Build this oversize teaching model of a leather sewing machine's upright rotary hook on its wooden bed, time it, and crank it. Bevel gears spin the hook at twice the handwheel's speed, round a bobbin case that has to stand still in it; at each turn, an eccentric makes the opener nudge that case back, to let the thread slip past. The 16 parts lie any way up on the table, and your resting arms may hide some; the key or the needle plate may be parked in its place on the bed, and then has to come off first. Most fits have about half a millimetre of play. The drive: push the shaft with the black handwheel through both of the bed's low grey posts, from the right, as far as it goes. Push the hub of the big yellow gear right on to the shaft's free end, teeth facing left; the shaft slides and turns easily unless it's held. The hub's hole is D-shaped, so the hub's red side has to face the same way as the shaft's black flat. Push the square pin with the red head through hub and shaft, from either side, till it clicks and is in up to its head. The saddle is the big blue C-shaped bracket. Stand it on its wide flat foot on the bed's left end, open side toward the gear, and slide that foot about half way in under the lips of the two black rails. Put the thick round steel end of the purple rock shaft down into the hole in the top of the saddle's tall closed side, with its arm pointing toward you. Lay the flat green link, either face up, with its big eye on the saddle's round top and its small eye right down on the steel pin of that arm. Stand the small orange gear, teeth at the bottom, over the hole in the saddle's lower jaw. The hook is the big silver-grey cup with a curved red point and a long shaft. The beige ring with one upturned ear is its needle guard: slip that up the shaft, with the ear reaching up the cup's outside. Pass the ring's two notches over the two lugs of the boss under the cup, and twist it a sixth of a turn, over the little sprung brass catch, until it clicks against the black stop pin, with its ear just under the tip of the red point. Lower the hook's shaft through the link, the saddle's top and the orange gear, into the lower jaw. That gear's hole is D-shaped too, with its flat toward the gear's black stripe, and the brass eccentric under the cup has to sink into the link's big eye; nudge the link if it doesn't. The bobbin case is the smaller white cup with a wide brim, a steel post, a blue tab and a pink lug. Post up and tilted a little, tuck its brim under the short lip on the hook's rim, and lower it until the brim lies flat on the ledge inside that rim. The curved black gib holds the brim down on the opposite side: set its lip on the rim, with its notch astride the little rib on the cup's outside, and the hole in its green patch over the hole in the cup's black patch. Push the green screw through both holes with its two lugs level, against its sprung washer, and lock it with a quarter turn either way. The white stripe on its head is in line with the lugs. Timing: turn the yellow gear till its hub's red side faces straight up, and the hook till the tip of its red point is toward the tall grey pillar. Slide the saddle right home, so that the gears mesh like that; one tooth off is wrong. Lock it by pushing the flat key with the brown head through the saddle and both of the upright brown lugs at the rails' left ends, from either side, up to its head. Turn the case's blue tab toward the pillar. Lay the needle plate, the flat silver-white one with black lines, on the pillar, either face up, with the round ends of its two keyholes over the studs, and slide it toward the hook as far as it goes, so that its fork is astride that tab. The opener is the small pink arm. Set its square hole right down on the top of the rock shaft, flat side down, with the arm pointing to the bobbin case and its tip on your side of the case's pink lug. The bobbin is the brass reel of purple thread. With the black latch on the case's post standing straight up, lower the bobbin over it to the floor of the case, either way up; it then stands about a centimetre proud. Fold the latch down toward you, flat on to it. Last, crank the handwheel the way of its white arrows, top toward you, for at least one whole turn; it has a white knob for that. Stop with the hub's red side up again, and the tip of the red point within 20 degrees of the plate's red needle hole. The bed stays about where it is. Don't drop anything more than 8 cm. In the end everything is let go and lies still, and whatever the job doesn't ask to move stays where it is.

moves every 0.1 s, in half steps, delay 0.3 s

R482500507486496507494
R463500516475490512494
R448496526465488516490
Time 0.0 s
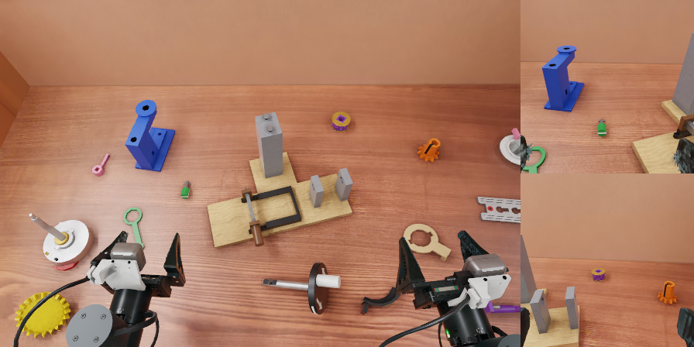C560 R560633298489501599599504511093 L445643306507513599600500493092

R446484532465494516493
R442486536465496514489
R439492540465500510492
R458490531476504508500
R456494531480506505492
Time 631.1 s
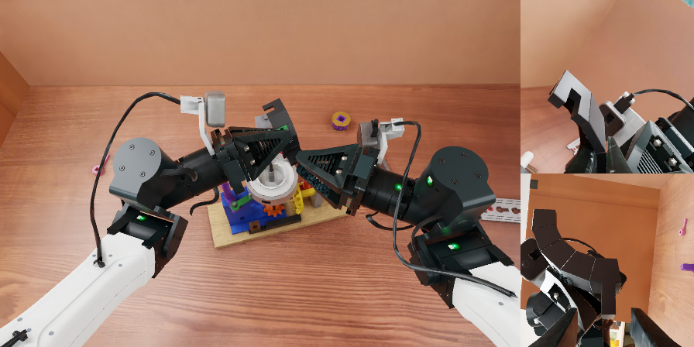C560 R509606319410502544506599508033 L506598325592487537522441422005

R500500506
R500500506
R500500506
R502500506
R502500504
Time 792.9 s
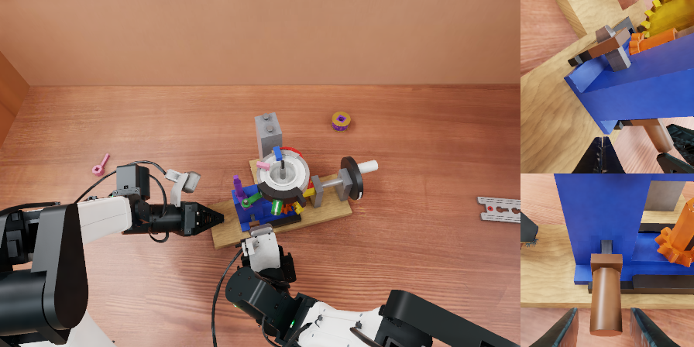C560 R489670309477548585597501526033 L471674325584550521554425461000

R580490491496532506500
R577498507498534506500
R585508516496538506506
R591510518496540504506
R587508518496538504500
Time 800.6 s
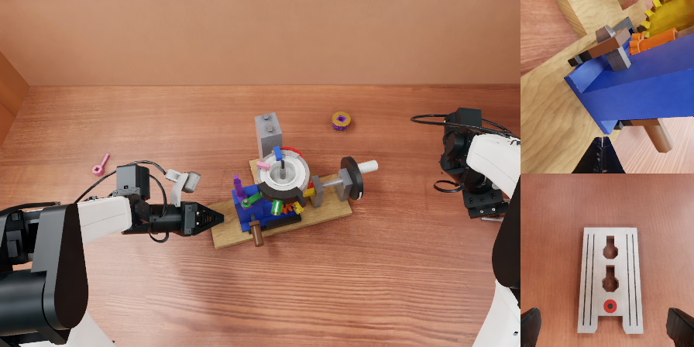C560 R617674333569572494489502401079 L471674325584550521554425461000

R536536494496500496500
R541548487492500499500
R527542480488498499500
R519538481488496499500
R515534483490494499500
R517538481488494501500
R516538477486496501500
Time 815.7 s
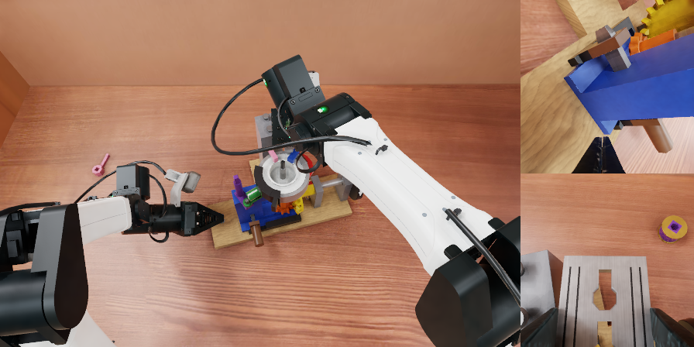C560 R508638359495577563600502506056 L471674325584550521554425461000

R433434522522476507490
R435440512519476509490
R448442505516482507490
R470448506516490505490
R487454509516496503490
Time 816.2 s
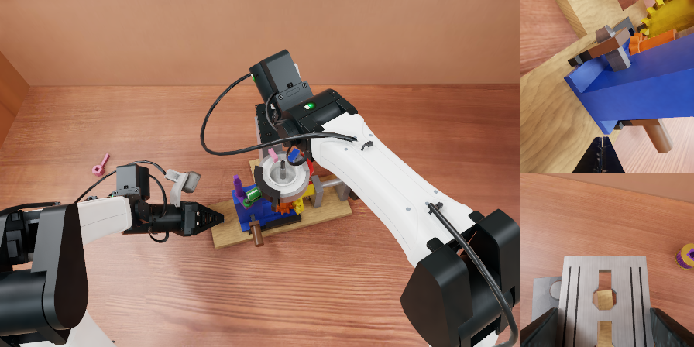C560 R501636362488574566598499519056 L471674325584550521554425461000

R491460509516498503490
R496466506514500501490
R498474504512500501490
R500472502512500501490
R502468502512502499490
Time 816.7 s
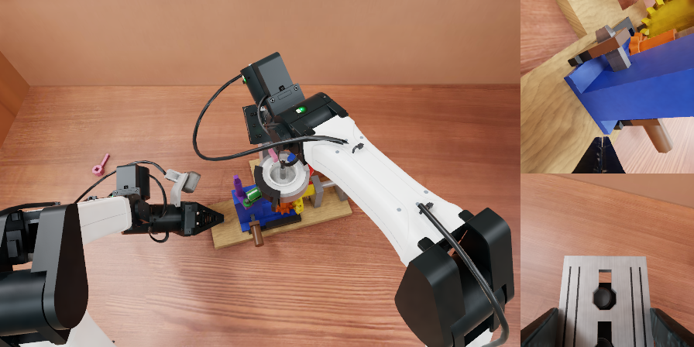C560 R497637362483573566597501524056 L471674325584550521554425461000

R504458504512502499490
R504454504512502499490
R502454504512502499490
R502454504512502499490
R502454504512502499490
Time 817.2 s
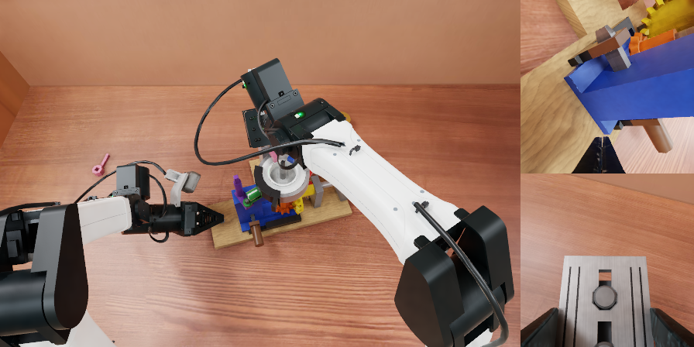C560 R496639362482573566597502525056 L471674325584550521554425461000

R502454504512502499490
R502454504512502499490
R502456504512502499490
R502466504512502499509
R502474504512502499500
R502482502510502499500
R502486500510502501500
R502488500508502501500
R504494496506502500500
R504496494
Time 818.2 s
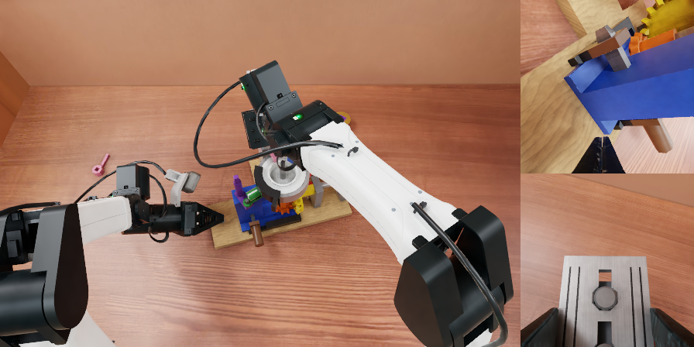C560 R496639363483571568597500525056 L471674325584550521554425461000

R504498494
R504500494
R504500494
R504500494
R504500494
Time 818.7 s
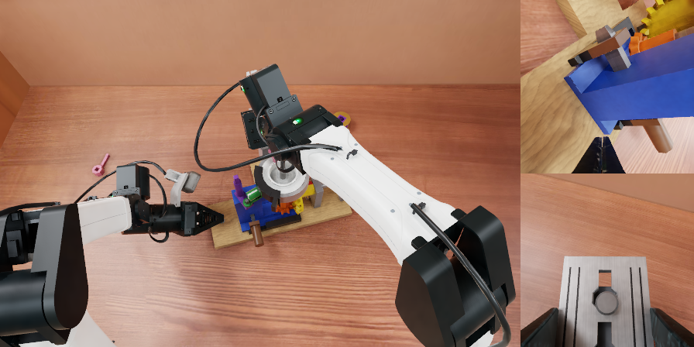C560 R496639363483570569597500524056 L471674325584550521554425461000

R504500494
R504500494
R504500494
R504500494
R504500494
R504500494 L508458495505502508500
R504500494 L514416493509504513500
R504500494 L514378497517504521500
R504500494 L516364507526506524500
R504500494 L515368509526504526500
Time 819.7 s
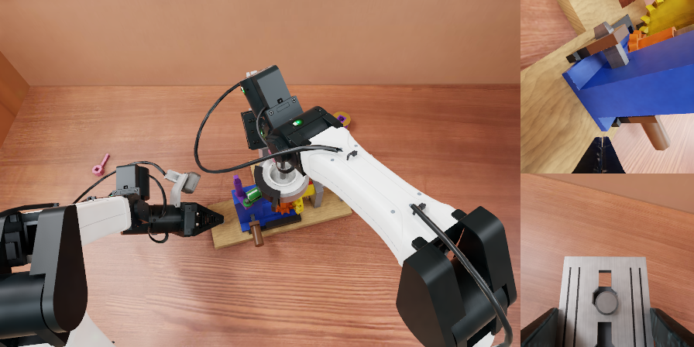C560 R496639363483569570597500524056 L471670322583552519555425464000

R504500496 L514374505524502526500
R504500496 L516392501528500530500
R502500496 L520406499532498534500
R504500496 L520436495534494534500
R504500496 L520458495534490534500
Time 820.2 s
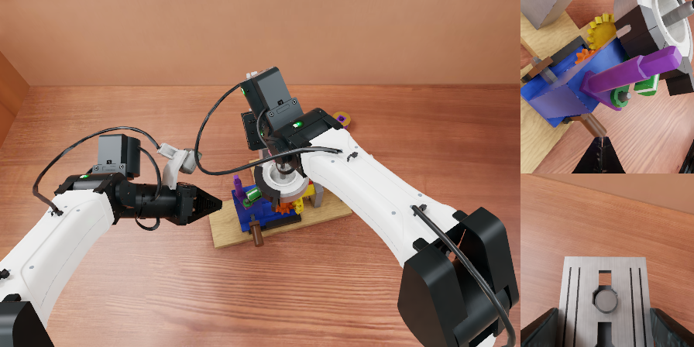C560 R496639363483569570597500524056 L475643321577560524562440450000

R502500496 L518482495536488532500
R502500496 L515508487532484530500
R504500496 L511532485532480526500
R502500496 L511538487532478524500
R502500496 L509542485533474516500
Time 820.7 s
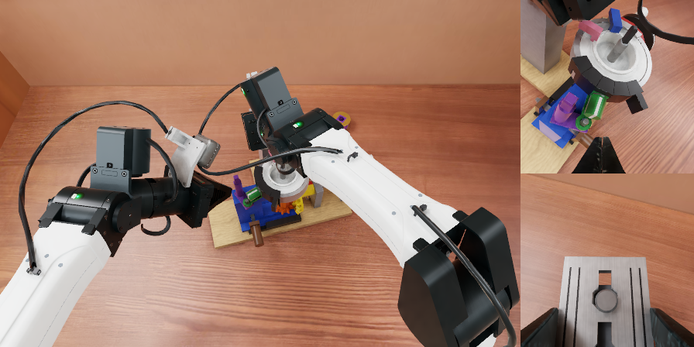C560 R496639363483569570597500524056 L482632319566563542570469435000

R502500498 L509542487533472510500
R502500498 L496536494518476507500
L494534496516474503500
R502500498 L498526500520476499500
R502500498 L501526492518478497500
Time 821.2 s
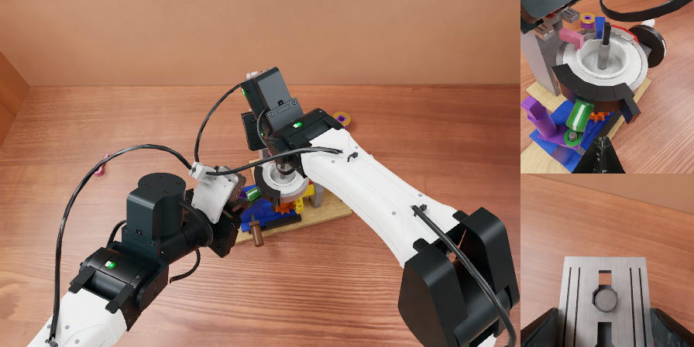C560 R496639363483569570597500524056 L488637315559553561575491435000

L494524496510480499500
L490522499508480499500
L494516500510482495500
L498518496512484493500
L498520496510484493500
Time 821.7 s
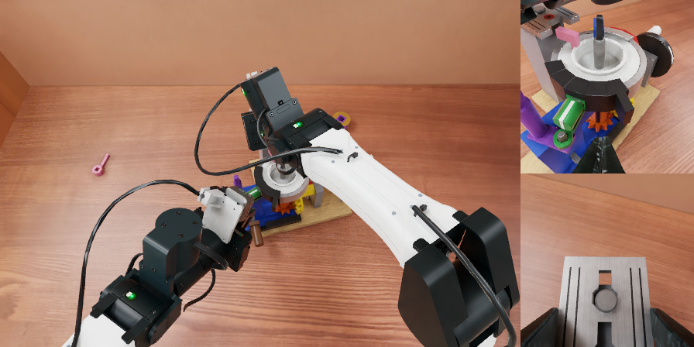C560 R496639363483569570597500524056 L490640314555543571580497440000

L498524494510484493500
L494520498504486498500
L490524499498488502500
L488518503498490502500
L492516501498492502500
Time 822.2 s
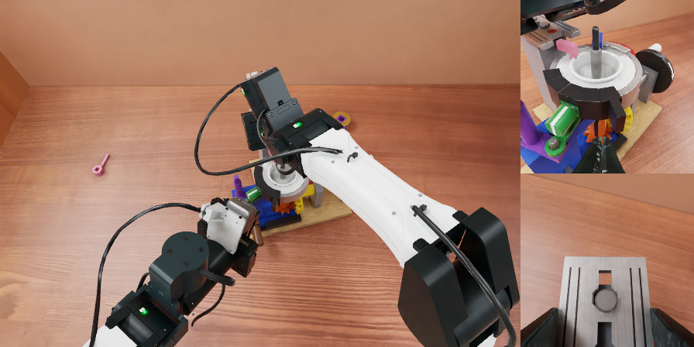C560 R496639363483569570597500524056 L493641313555532578582498443000

L492514501498492500500
L494514500496492500500
L494514500496494500500
L494514500496494500500
L494514500498494502500
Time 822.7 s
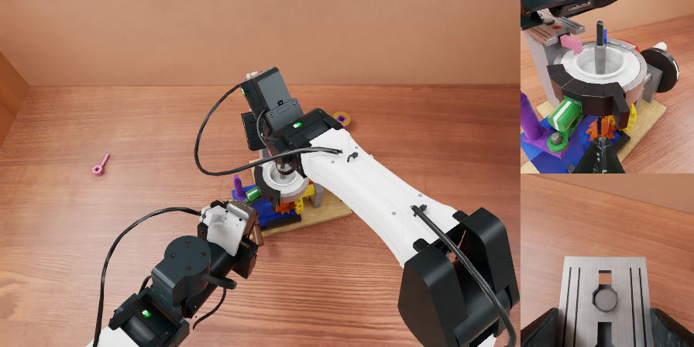C560 R496639363483569570597500524056 L492641313553532579583499445000

L494514500498494502500
L494514500498494502500
L496514498496494502500
L496514498496494502500
L494510500
L494510500
L496510500
L494510500
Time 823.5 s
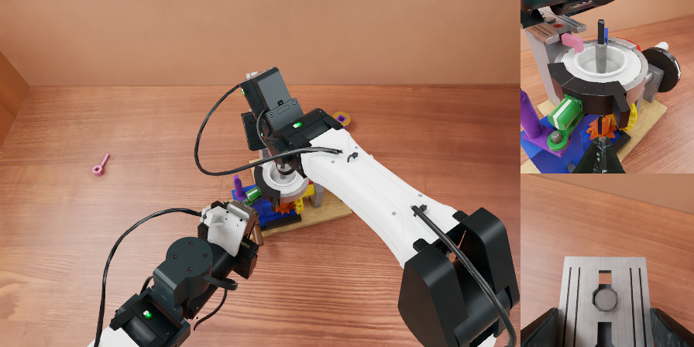C560 R496639363483569570597500524056 L492641313552532579584499446000

L496510500
L496510500
L496510500
L496510500
L496510500
L496508498
L496508498
L498508498
L498506498
L498506498
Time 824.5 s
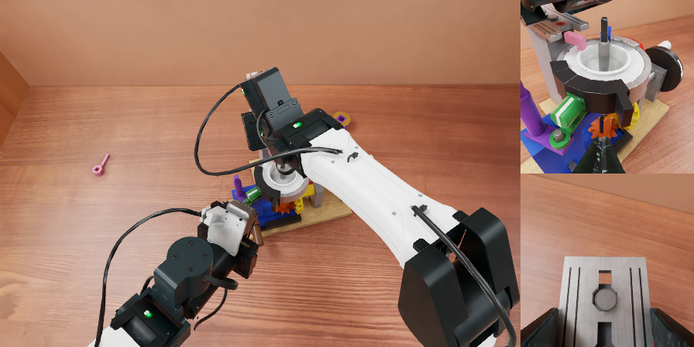C560 R496639363483569570597499524056 L491642313551533580584499446000

L501510508
L505514518
L503510516
L505506516
L507496518
L509498521
L510494523502496498500
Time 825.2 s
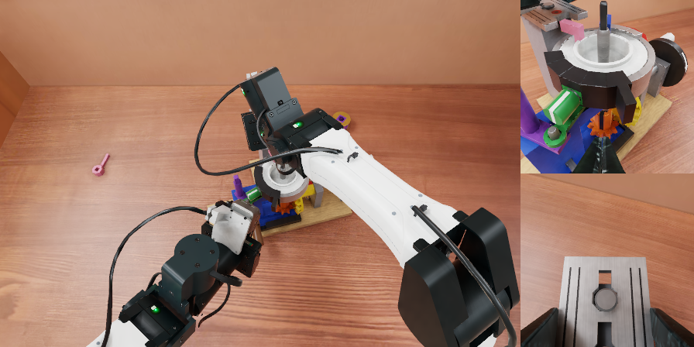C560 R496639363483569570597499524056 L492645314550535579584499447000

L510488525
L510482527504496496500
L510474525506498496500
L507472522506498496500
L505470520508498495500
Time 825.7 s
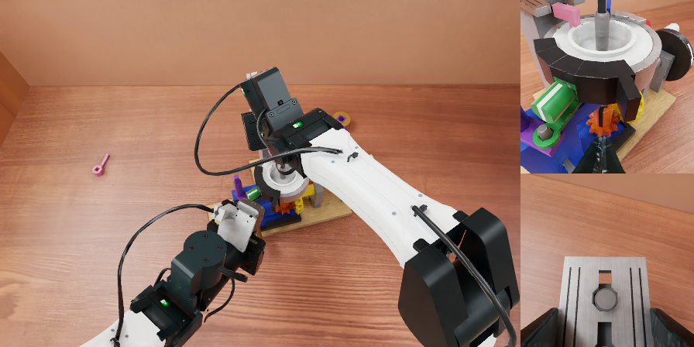C560 R496639363483569570597499524056 L494649316550538578585499447000

L505470518508498493500
L503472518506496496500
L503474516506496496500
L503474516506498496500
L503476516506498496500
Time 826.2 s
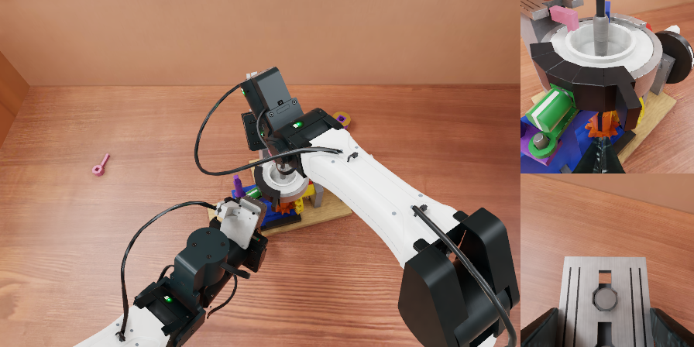C560 R496639363483569570597499524056 L494649317550537578585499447000

L503476516506496496500
L503476516504496496500
L501476516506496496500
L503474514506498496500
L503476514506498496500
L503476514506498496500
L501476514504498496500
L501476514504496496500
L503476514506496496500
L501476514506498496500
L501476514504498496500
L503476514504498496500
L503476514506496496500
L501476514506496496500
L501476514504498496500
L503476514504498496500
L503476514506498496500
L503476514506498496500
L501484512504498498500
L499488510
L497492508502498498500
L497492508
L496494506
L497494508
L497494508
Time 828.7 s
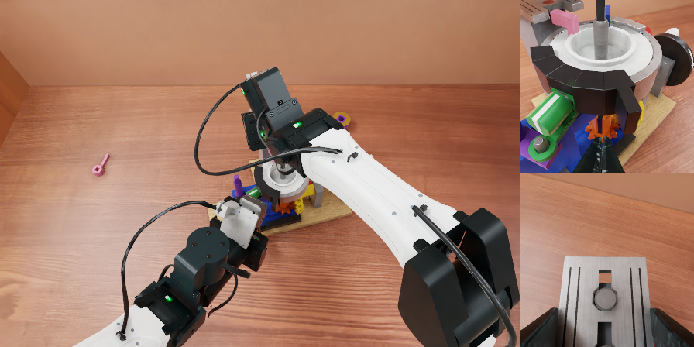C560 R496639363483569570597499524056 L494649317550536579585499447000

L496494506
L497494508
L497494508
L497494508
L496494506
L497494508
L499492508
L499488508
L501484510
L501482510504498498500
L503476512506498496500
L503474514506498496500
L503474514506498496500
L503474514506498496500
L505474514506498496500
L505474514506498496500
L503478512
L501484508
L501484508
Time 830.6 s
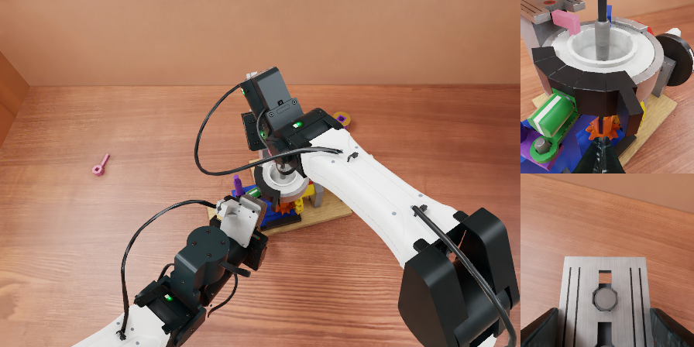C560 R496639363483569570597499524056 L495648318550536579585499447000

L501484508
L501484508
L501484508
L501486508
L500490506
L500494504
L500496502
L500496502
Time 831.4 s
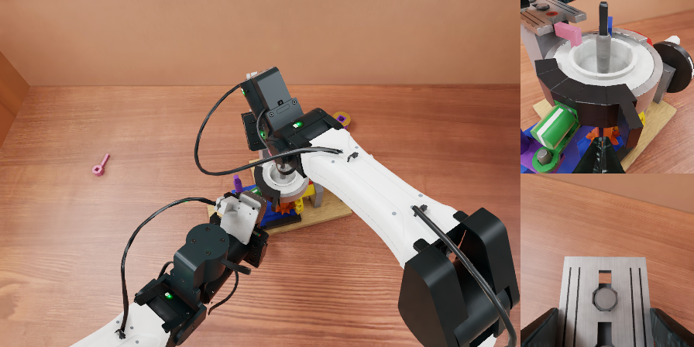C560 R496639363483569570597499524056 L495646319550535579585499447000

hold
L500496502
L500496502
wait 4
L506500498
L512498495
L516498495500502500500
L520502493
L521506491
L523506488
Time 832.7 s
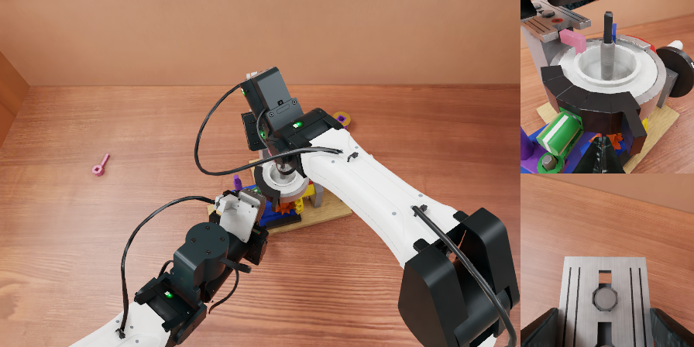C560 R496639363483569570597499524056 L495645320549533581586499449000

L521504491
L522504493
L522504493
L523504490
L523504490
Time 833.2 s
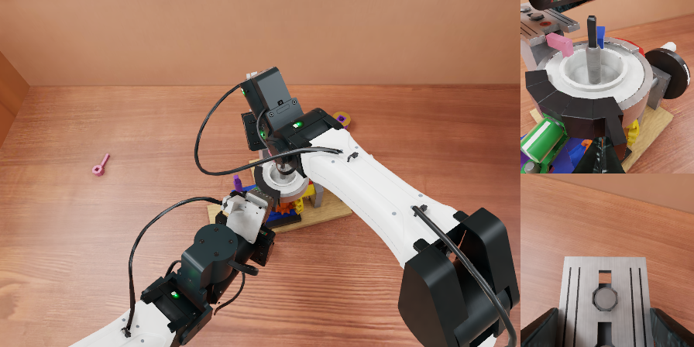C560 R496639363483569570597499524056 L498645319549533581586500448000

L523504490
L523504490
L524504492
L524504492
L524504494
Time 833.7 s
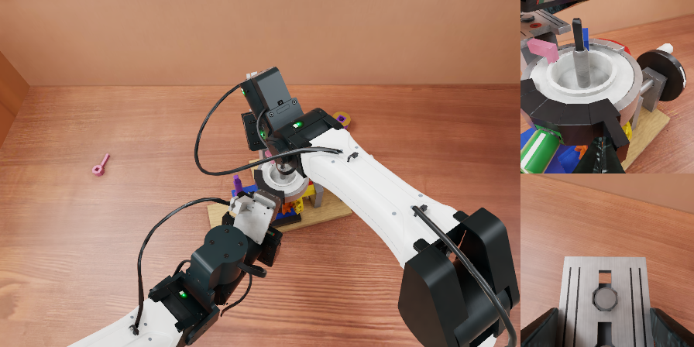C560 R496639363483569570597499524056 L501645318549534581586500448000

L524506492
L524504492
L524506492
L524504494
L524506494
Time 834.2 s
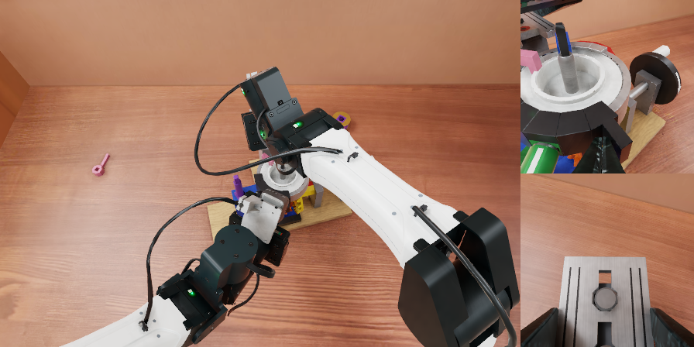C560 R496639363483569570597499524056 L504645319549533581586500448000

L524506496
L524506496
L524506496
L524506496
L522506497
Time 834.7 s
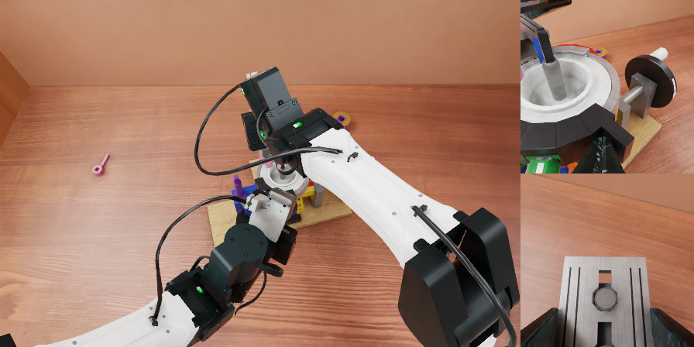C560 R496639363483569570597499524056 L507645319549533581586500448000

L518506495
L512506493
L510506493
L510506493
L510506493
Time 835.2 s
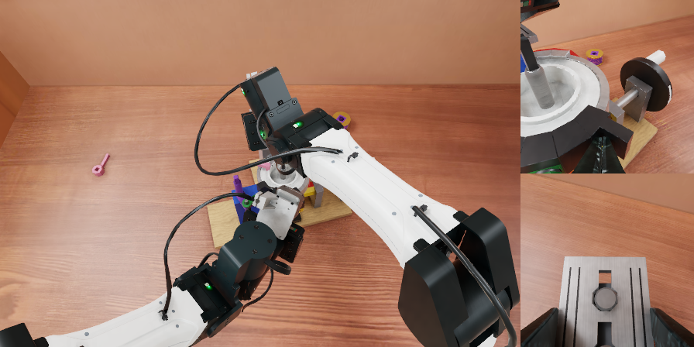C560 R496639363483569570597499524056 L509645320549533581586500448000

L509506491
L509506491
L508504493
L506506494
L508504493
L508506493
L506504494
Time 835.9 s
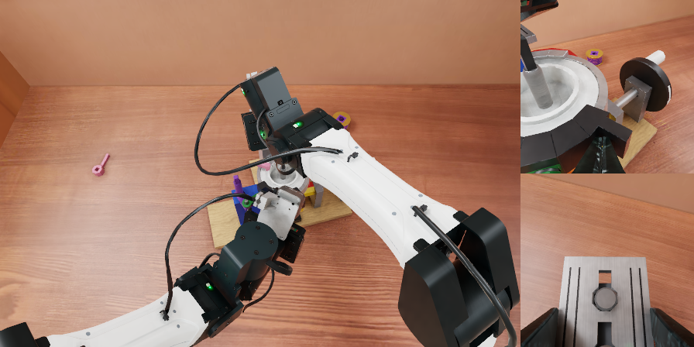C560 R496639363483569570597499524056 L509645320549533581586500448000

L508504493
L508504493
L508506493
L508504493
L506506494
L506504494
L508504493
L506504494
L508504493
L508504493
L506506494
L508504493
L506506494
R502502496 L508504493
R501502492 L508506493
R501504488 L506504494
R503506484 L506504494
R503506482 L506504494
R503508482498500500500 L506504494
R501508482 L508504493
R501510480 L506504494
R501510478498500500500 L504504496
R501512478 L504504496
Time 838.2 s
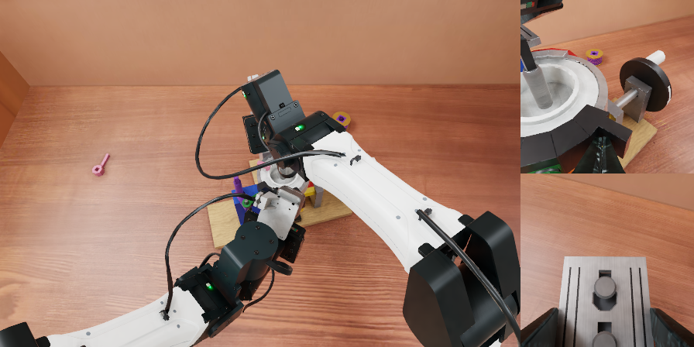C560 R497639361483570570597499524056 L510645320549533581585500448000

R499512482 L504504496
R499512486 L504504496
R499512486 L504506496
R499512486 L504504498
R499512486 L502504498
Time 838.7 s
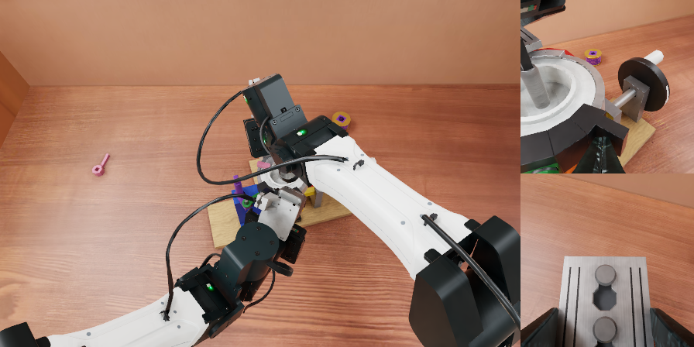C560 R497639359483569570597499524056 L510645320549533580585500448000

R499512486 L502504498
R499510486 L502504498
R499512486 L502504498
R499510486 L502504498
R499510486 L502504498
R499510486 L502504498
R499510488 L502504498
R499510486
R499510486
R499510486
R504500498500502500490
R507490510504504502490
R507492508
R507492508
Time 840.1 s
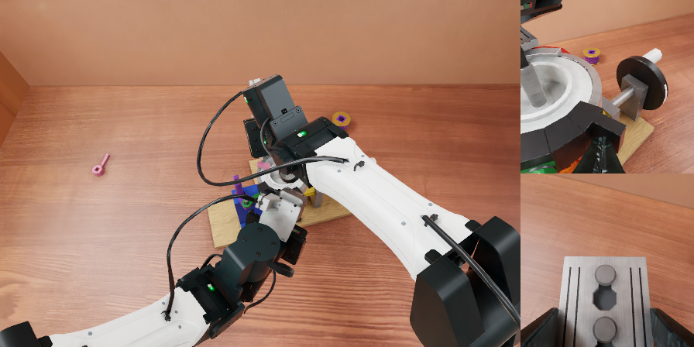C560 R497639359483569570597500524056 L510645319550534580585500448000

R507492508
R507492508
R507492508
R507492508
R507492508
R506492506
R504492506
R502492504
R502492504
R502492504
R500496500502500500490
R498500496500500500490
R496502496
R498502496498498500515
R498502498498498500515
R498502498500498500510
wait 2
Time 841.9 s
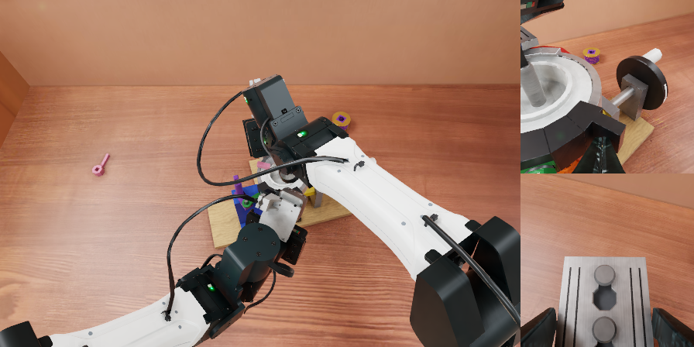C560 R497639359483569570597500524069 L510645319550534580585500448000

hold
hold
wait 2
R498496500
hold
hold
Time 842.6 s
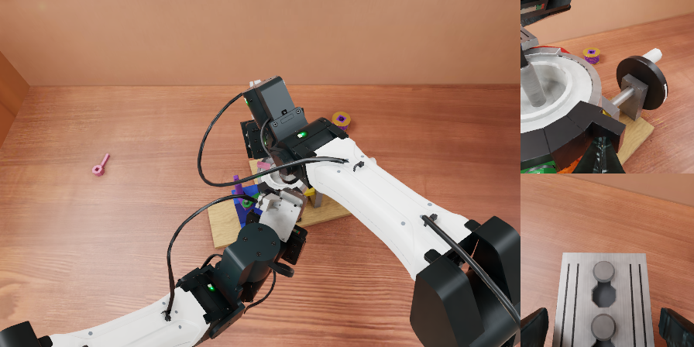C560 R497640359483569570597500524069 L510645319550534580585500448000

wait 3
R499492492 L485498489
R501486488 L472496476
R504472476 L457486453
R508462465 L450476435
R532456468498506500500 L447470431500498498500
R553454480498512500500 L444470436500494498500
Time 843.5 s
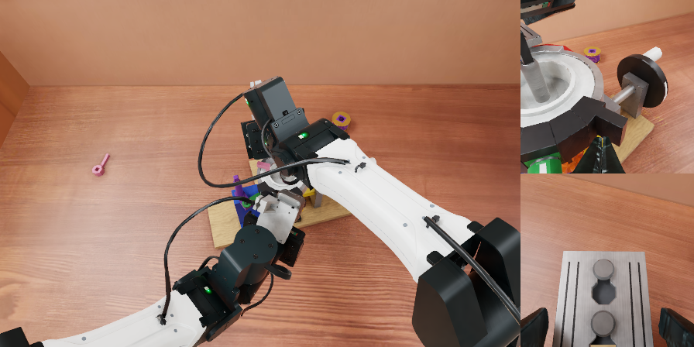C560 R498639358483569570597500524069 L508645316550535579585500447000

R572460495500518500500 L428492473500486502514
R587466506500524500500 L414510506498478504506
R585478510498524498500 L417526522497478508500
R579480511498522498500 L414534530495476510500
R575478511498522498500 L416534532493478509506
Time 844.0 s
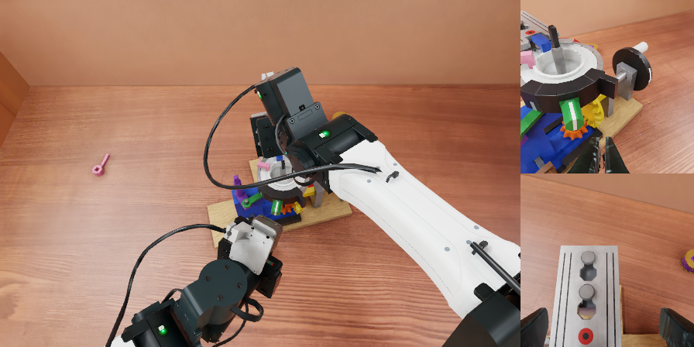C560 R508628354486568572598500519069 L496639306548535580586499449005

R579470511500522500500 L412540534491480511506
R557470510502518502500 L439532520495490508500
R557460512504518502500 L443532516495492510505
R561458512504520502500 L435534520493490511505
R573452517504522502500 L420536527491486511500
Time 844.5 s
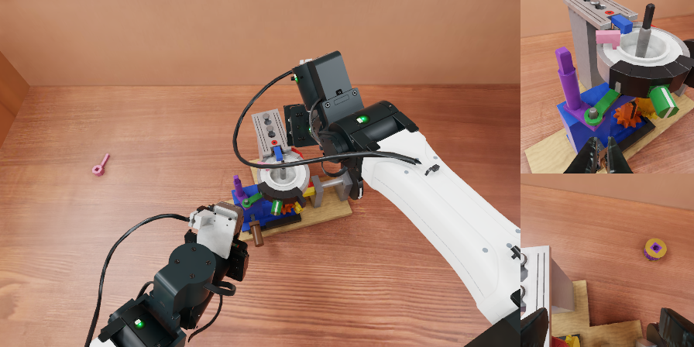C560 R520626355494570571600499509069 L482643313534540586593500464006

R557452516506518504500 L443534516493492511500
R533456512508512503500 L445538514491494511506
R513466507508508501500 L437542518489492511506
R506474506506508502500 L422544527489486511500
R507476508504508502500 L447532516493492509500
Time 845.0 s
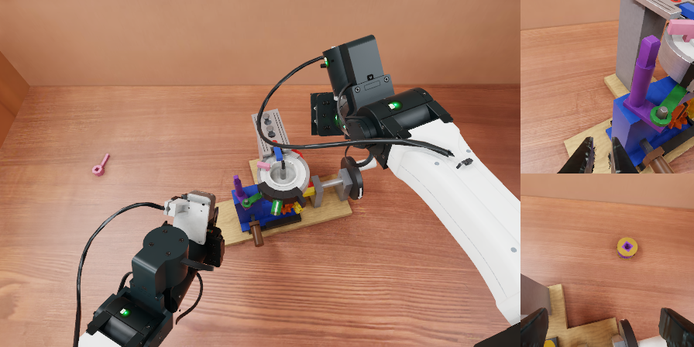C560 R530623356500571570600499502069 L470646319525543587596501472013

R507476508504506502500 L447528518492494507505
R507476508506506502500 L437526522492492505505
R505478508504506502500 L424532529490486507500
R505480508504506502500 L449516521496494504500
R505478508504506502500 L450508525498494504505
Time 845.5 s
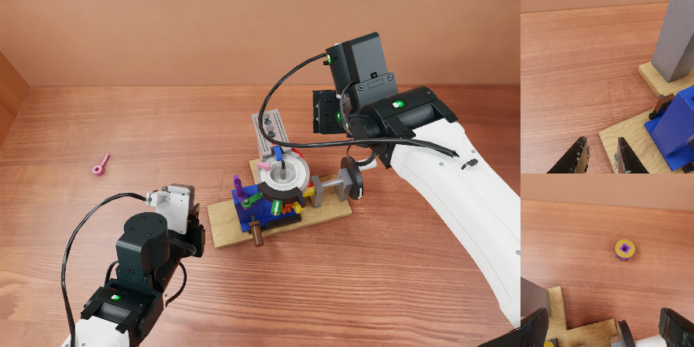C560 R530622356500571571600499501069 L456653324513550585599502483020

R505480508504506502500 L440502534498490504505
R505478508504506502500 L427508541496486504500
R505480508504506502500 L448498534500492504500
R505480508504506502500 L446498532500492504506
R505480508504506502500 L436500536498490502506
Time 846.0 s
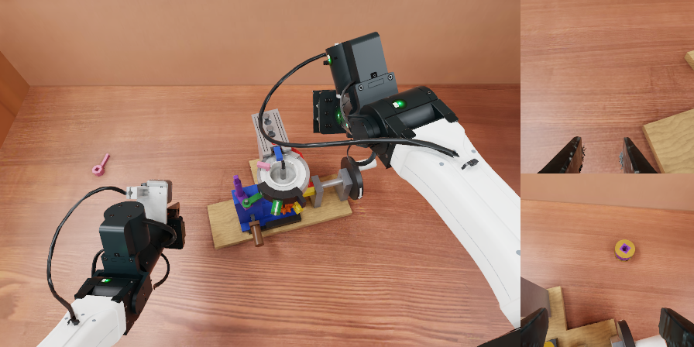C560 R530622356500571571600499501070 L444660329504557582600502493024

R505480508504506502500 L421506543496484502500
R505480508504506502500 L444500532498490504500
R504484506504504502500 L444500532498490504505
R504494504 L434502536498488502505
R504500502 L417508542496484502500
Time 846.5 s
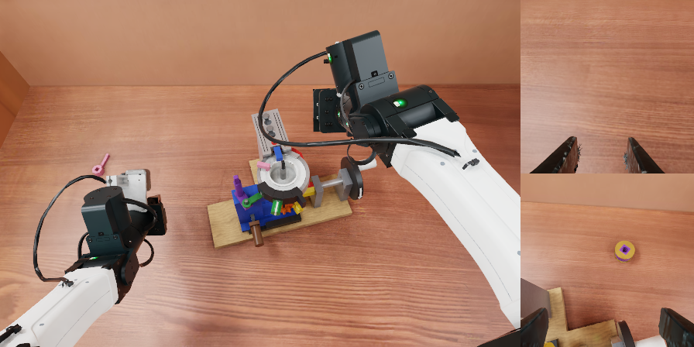C560 R531620356500570572600500500070 L432664334496561579600502503030

R504500502 L440502530500490502500
R504500502 L440500530500490502505
L432504535498488500505
L414510540496484500500
R504500502 L438506526496490500500
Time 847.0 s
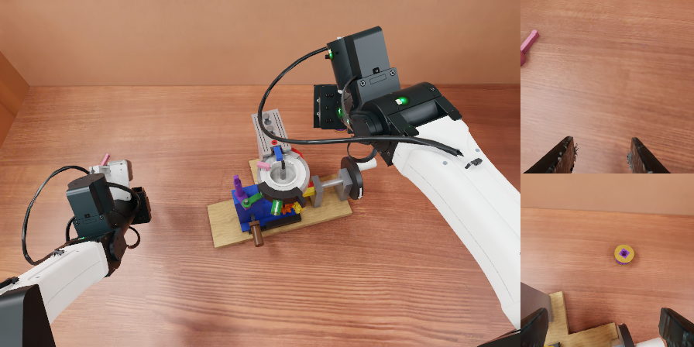C560 R531620356501569572600500499070 L421667340489564576599502512036

L439510524496490498506
L432510529496488498506
L420514533496484498500
L437510522496486498500
L445508518496488498505
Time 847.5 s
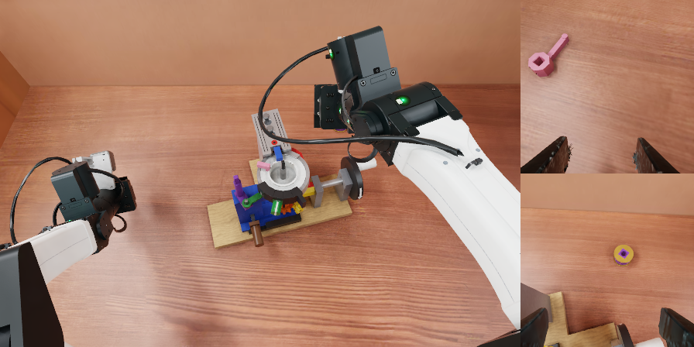C560 R531620357501569572600500499070 L408671347483567573598501522044

L449506517498488498505
L445506518498486498500
L451506511498488498500
L456504507498488498500
L460502505498490498500
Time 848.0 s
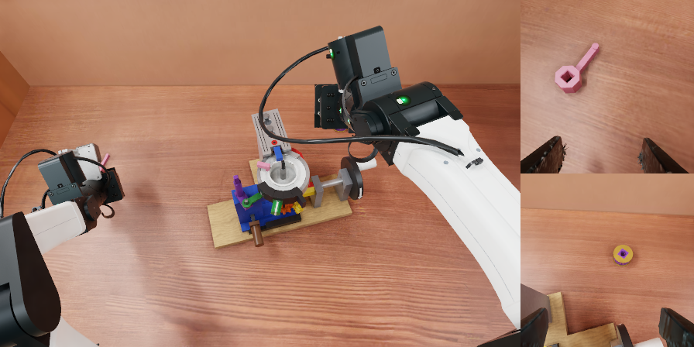C560 R531620357501569572600500499070 L399674352480569569596500528048

L462502505498490498500
L464502504498490500500
L464502504500490500500
L464502504498490500500
L468502500498492500500
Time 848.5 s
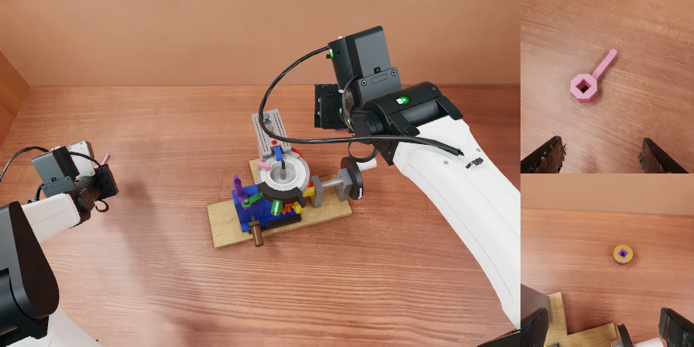C560 R531620357501569572600500499070 L395675354479571568595499531048

L472498498500492500500
L476498496500494500500
L478498497500494500500
L478498497
L478498497500494502500
